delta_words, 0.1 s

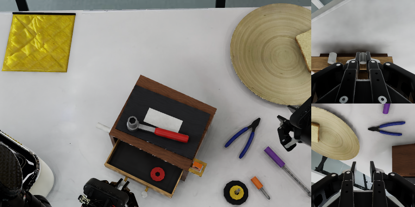R 291 984 319, -24 82 52, -73 20 -65, 29. L -79 1119 186, 27 79 56, -90 0 44, 14. Camera 1175, 0 94 33, 100 0 0

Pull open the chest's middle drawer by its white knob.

R right 0 tipaway 0 open 1 L left 3 near 5 tipaway 0 close 7
